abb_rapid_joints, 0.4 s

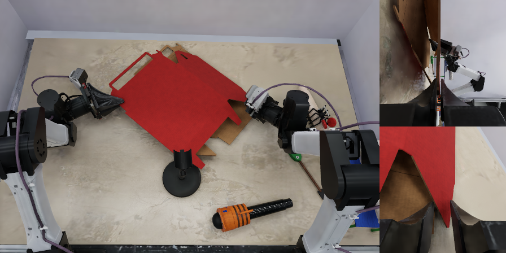R joints 1 116 50 39 -37 -45, 483 -208 31, 70 62 -36, 71 -54 45, 26. L joints 9 136 61 74 70 -91, 452 204 74, 49 -87 -1, 2 0 100, 2. Camera 13 10 862, 41 -3 -91, 0 -100 3
T_ROB_R: MoveAbsJ [0.7,115.7,50.1,39.4,-37.2,-45.4], vmax, fine, tool0;
T_ROB_R: g_MoveTo 26.4;
T_ROB_L: MoveAbsJ [8.5,136.5,60.8,74.2,69.7,-90.5], vmax, fine, tool0;
T_ROB_L: g_MoveTo 2.4;

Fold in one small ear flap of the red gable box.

T_ROB_R: MoveAbsJ [1.3,115.5,50.2,40.6,-35.4,-43.8], vmax, fine, tool0;
T_ROB_R: g_MoveTo 12.1;
T_ROB_L: MoveAbsJ [8.5,136.2,60.8,74.1,69.6,-90.5], vmax, fine, tool0;
T_ROB_L: g_MoveTo 0.0;
